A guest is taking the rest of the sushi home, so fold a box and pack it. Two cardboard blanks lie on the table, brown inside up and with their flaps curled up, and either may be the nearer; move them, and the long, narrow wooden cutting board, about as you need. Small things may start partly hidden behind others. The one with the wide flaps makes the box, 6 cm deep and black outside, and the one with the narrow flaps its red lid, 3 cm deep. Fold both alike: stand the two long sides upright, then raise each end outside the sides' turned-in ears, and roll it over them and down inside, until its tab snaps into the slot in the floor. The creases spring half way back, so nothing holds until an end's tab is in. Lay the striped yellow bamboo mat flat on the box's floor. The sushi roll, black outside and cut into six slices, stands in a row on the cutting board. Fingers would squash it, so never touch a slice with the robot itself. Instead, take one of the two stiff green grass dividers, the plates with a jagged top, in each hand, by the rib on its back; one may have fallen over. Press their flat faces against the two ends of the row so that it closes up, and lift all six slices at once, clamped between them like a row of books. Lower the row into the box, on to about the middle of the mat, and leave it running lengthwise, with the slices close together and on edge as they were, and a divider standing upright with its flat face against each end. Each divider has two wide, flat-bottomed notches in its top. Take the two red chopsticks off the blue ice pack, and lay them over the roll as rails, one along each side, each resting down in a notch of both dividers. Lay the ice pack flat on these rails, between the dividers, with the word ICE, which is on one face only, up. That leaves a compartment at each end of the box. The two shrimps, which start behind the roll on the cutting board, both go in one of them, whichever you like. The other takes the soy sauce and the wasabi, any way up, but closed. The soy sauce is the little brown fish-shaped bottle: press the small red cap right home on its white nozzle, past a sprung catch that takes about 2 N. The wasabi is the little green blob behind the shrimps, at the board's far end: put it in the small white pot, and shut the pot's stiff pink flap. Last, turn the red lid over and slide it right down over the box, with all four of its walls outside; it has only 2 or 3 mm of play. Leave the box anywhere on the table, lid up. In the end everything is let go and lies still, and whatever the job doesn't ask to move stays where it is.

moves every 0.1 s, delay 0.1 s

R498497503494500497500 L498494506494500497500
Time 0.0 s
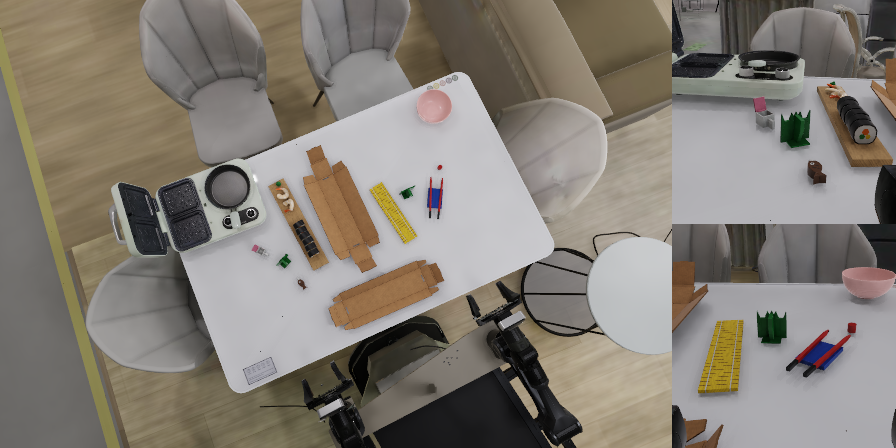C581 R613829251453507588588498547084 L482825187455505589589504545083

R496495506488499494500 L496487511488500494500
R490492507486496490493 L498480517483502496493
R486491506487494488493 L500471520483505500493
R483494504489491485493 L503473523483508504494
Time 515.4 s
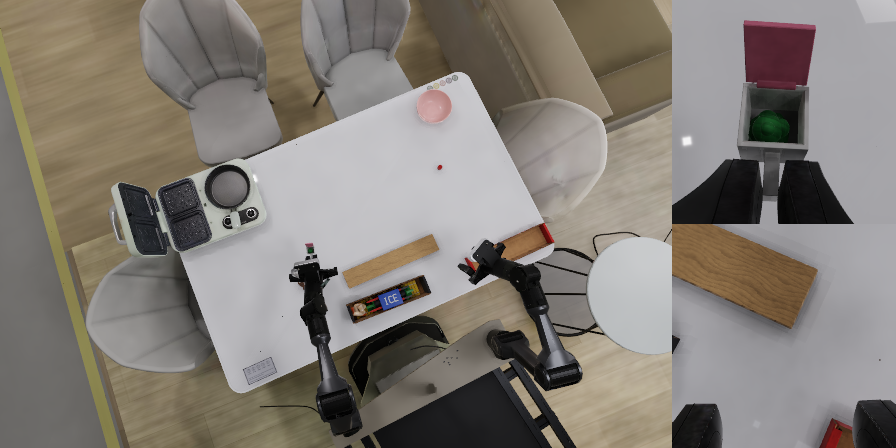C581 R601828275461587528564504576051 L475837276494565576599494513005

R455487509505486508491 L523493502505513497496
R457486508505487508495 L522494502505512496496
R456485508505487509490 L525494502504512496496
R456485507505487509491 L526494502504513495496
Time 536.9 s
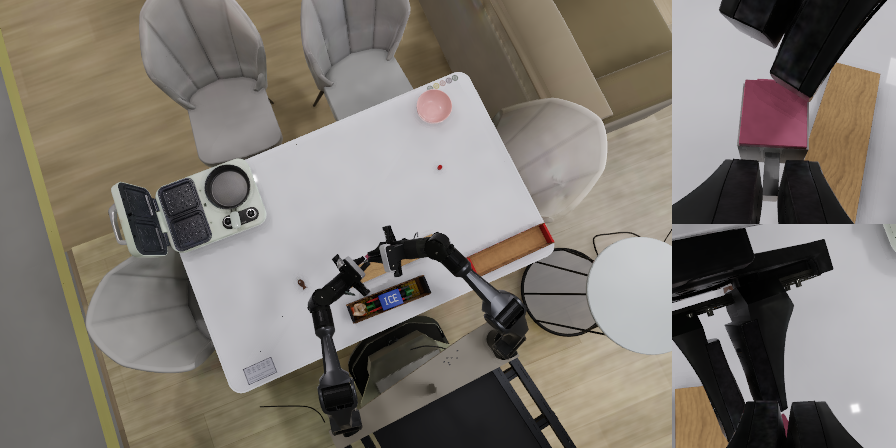C581 R521815276422562492475481595000 L520827272566550555564499423005

R522482517501502501500
R525478519502502502500
R520481514502502502500
R522490519500508502514
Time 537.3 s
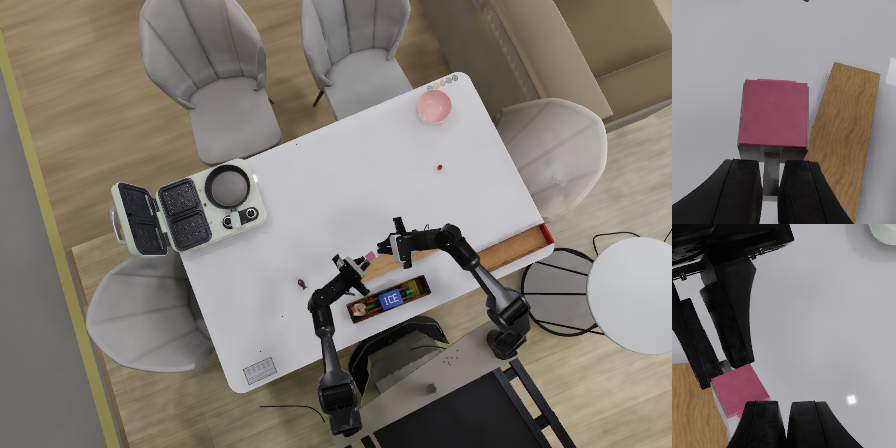C581 R529811283422562494477481595000 L520827272566550555564499423005

R523501523499513502507
R519505520498513502500
R521508526498517503500
R523509529498519503500
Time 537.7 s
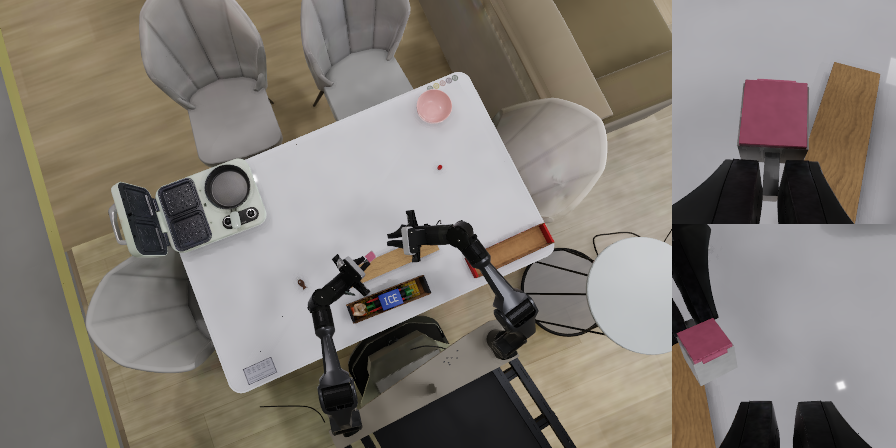C581 R536812289422562502488481598004 L520827272566550555564499423005

R519507525498516503500
R521508528498517502507 L507503497495494500496
R523509529497519502507 L515506493490489499496
R520507525497517502505 L515507493490489499496
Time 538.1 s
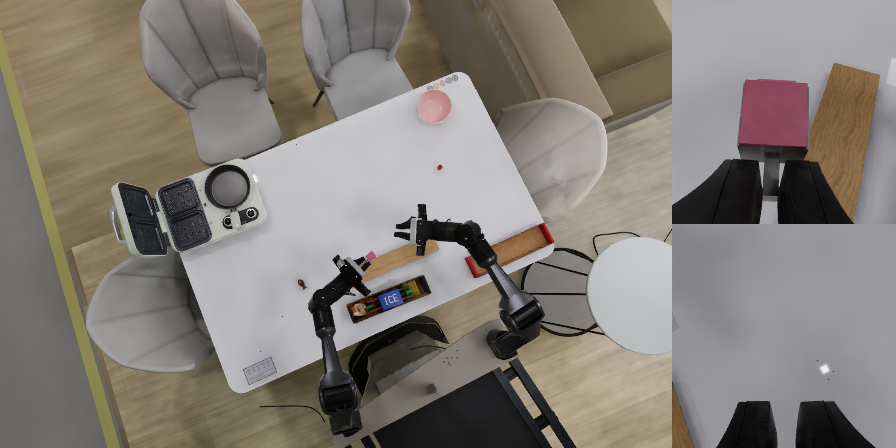C581 R542815296422562512502483598007 L520827272566551555565499424005

R523509528497518502505 L516509493489487500496
R525510530498519502505 L516511493488486501496
R522509526498517501500 L512510494489487501496
R524509528498518501505 L513511494489487501496
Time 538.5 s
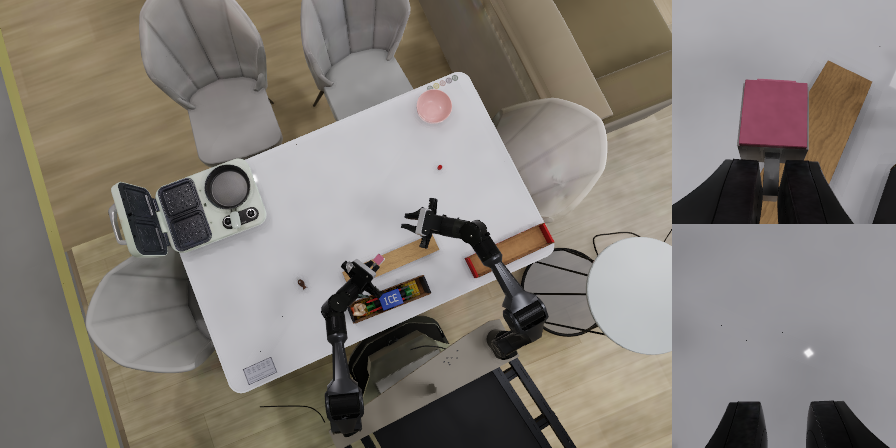C581 R550820305426562526522487597014 L528828269559557557575486435005

R526510530498519501505 L513512493488485502496
R524509527499517501500 L511511495490487502495
R526511529499518500505 L511510495490486502496
R528513531499519500505 L512511495489485502496
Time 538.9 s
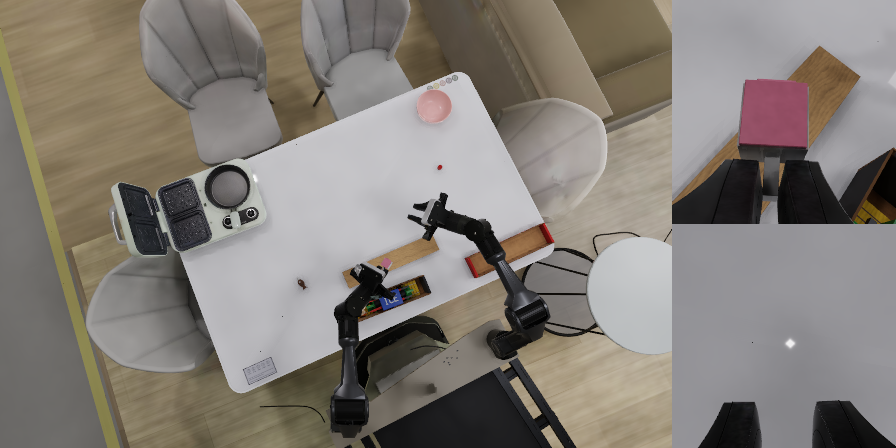C581 R557823313430562536539491591020 L534830265554564555582476448005

R524512527499517500500 L509510497491487503496
R527515529498518499505 L510510497491486503496
R529517532498519499500 L510509497491485504496
R526515528499516499500 L507505500494486504496
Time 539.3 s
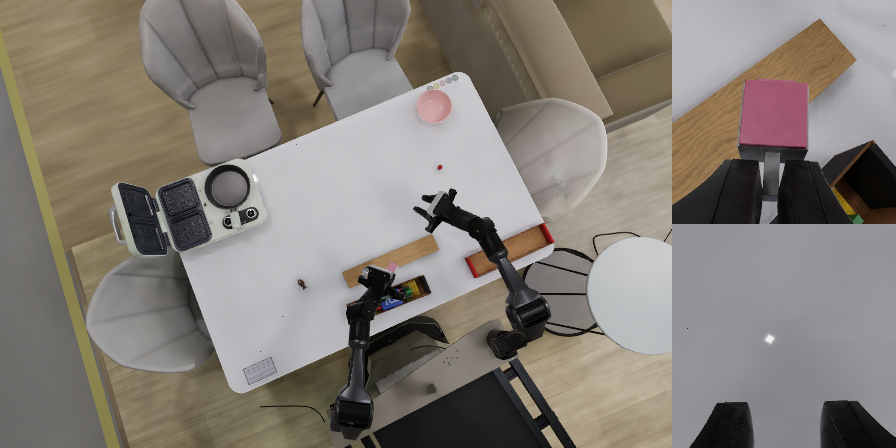C581 R563825319436562545553494585025 L539833262549571551586468461005

R528515530499518499505 L509503502494486503496
R530515533499519499500 L511501503495485503496
R527512529500517498500 L509501504497488503496
R529511532501518498505 L511504502495487503496
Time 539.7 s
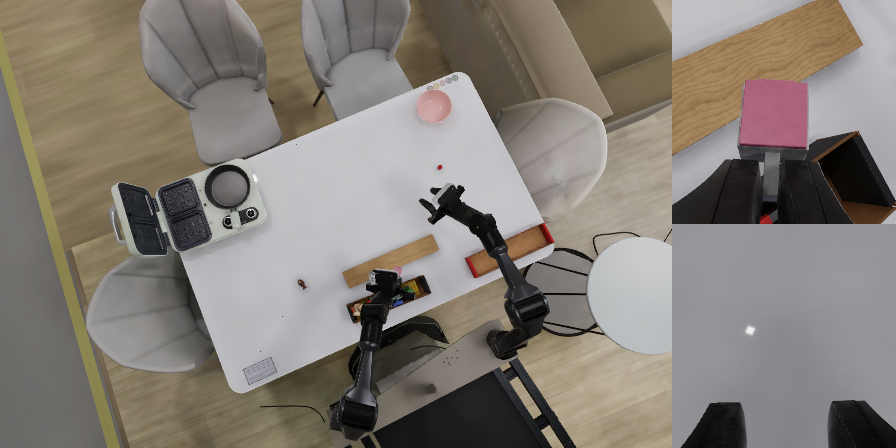C581 R571832328446565553569499572031 L546836257541579546591463481005

R530508535502519498500 L512507502493487504496
R526504531503516499500 L510506504495488504496
R529504533503518499505 L511508504494488504496
R531504536503519498500 L513508503494487503496
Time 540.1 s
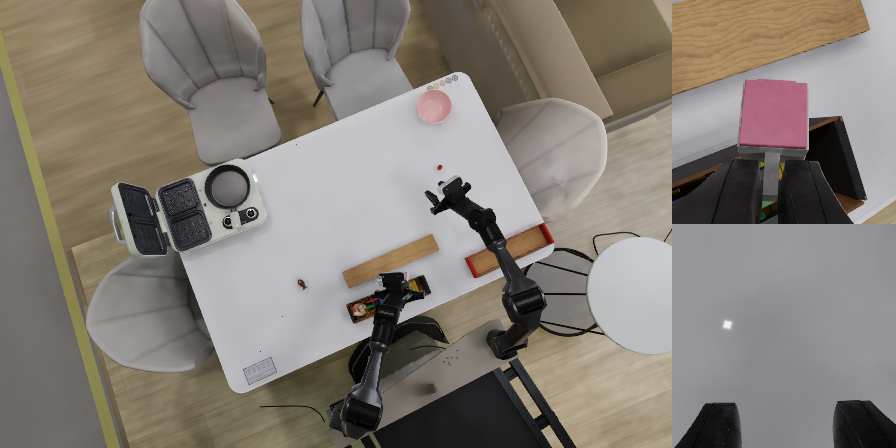C581 R578837334455568558580501560035 L550837254536584540592462497005

R527500533504516499500 L511507505496489503496
R530501534504517498505 L512508504495488503496
R531501536505517497500 L514508504494488504496
R527498532505515497500 L511507505496490504496
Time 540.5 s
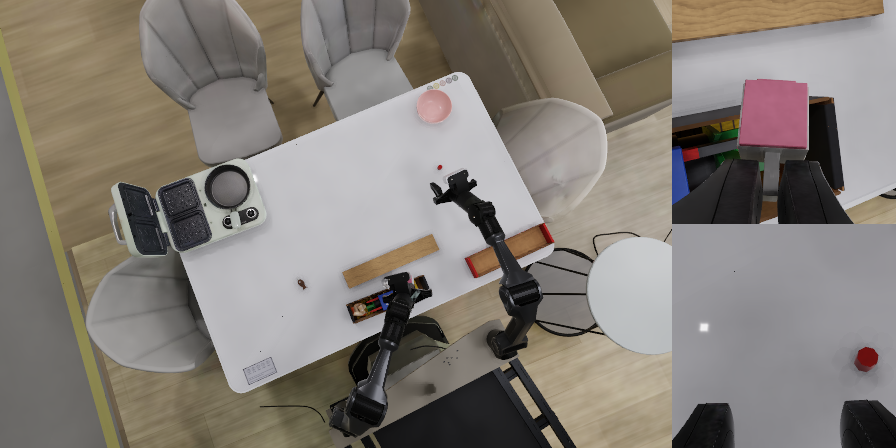C581 R586842343468571562590504543042 L557839251531589532591463516005

R524503527505512497500 L512508504495489504496
R520506522505509497500 L511508504495489504496
R516505519506507497500 L511507504496489503496
R512503516507504497500 L508507505497491504496
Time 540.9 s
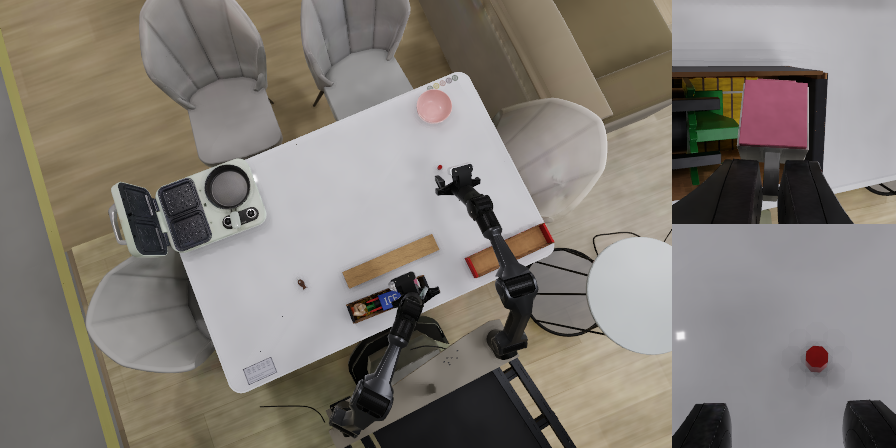C581 R592849349478574563596504529043 L562841248527593524588466533005

R508498514509501497500 L505506507499493504495
R506495513510499497500 L503505508500495504496
R506495511509499496500 L501505509502496504496
R506495510509499496500 L500505509502496504496
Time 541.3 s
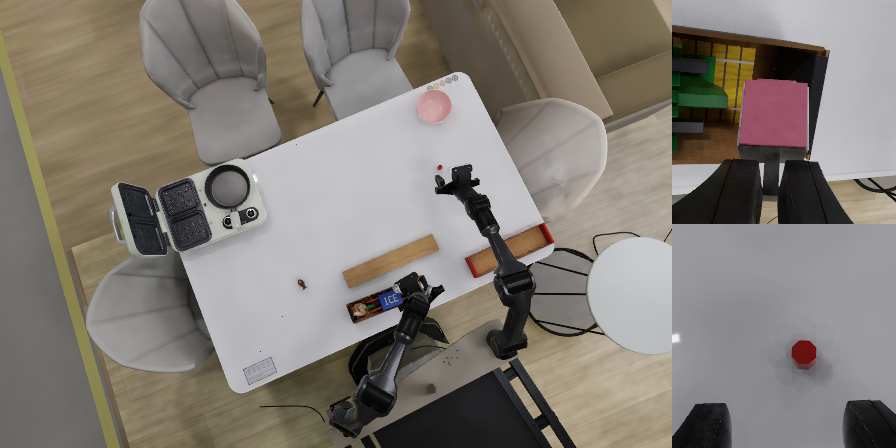C581 R593853350480574564597505525043 L566842246526595519585469543005

R506495510508498496500 L500505509502496504496
R505495510509498497500 L500505509502496504496
R505495510508498497500 L501504508503497504496
R505492509508498497500 L499503509504498504496
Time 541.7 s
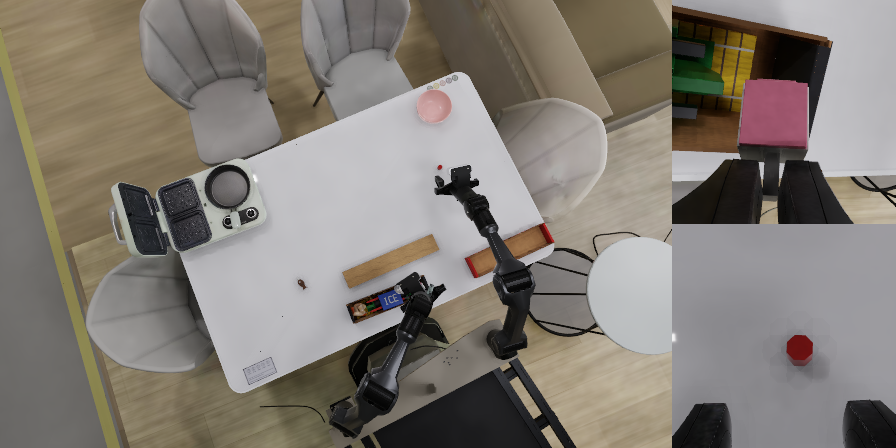C581 R593857350480574564597504525043 L568843246525596516583470548005

R504489509508498496500 L497503510505499504496
R504487509509498496500 L495503511505500505496
R504486509509498497500 L495503512505500505496
R504486509508498497500 L495503512506500505496
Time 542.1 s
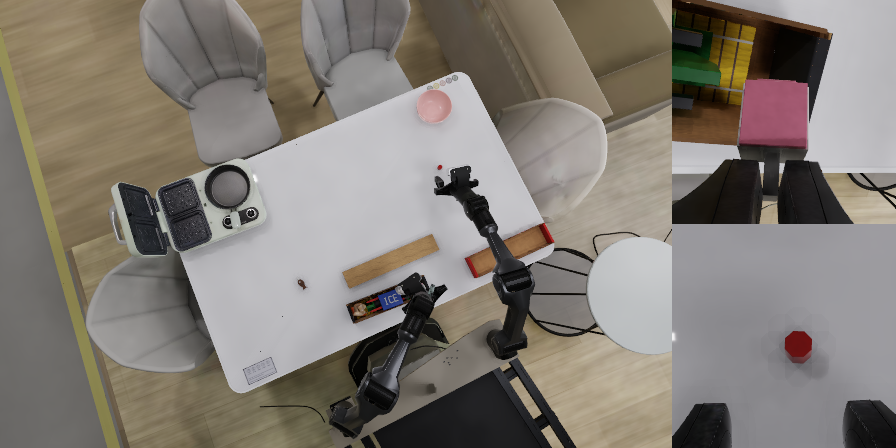C581 R594858350480574564597504525043 L568843245525596515582471549005

R503485509508498497500 L494503511506500504496
R504485509508498497500 L494503511506500504496
R504485509508498497500 L494503512506500504496
R504485509508498497500 L494503512506500504496
R504485509508498496500 L494503512506500504495
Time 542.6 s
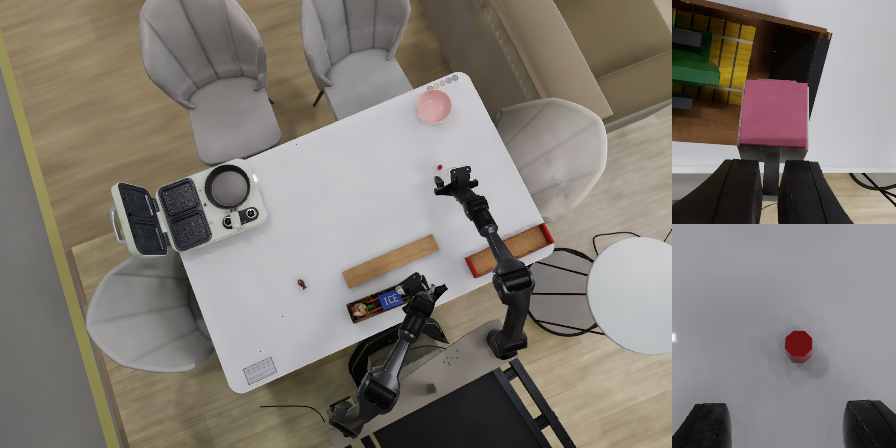C581 R593858350480574564597504525043 L569843245525596515582471549005

R504485509508498496500 L494503511506500504496
R504485509508498497500 L494503512506500504496
R504485509508498497500 L494503512506500504496
R504485509508498497500 L494503512506500504496
R504485509508498496500 L494503512506500504496
R504485509508498496500 L494503511506500504496
R504485509508498497500 L495503510505500504496
R504485509508498497500 L497503508504500503496
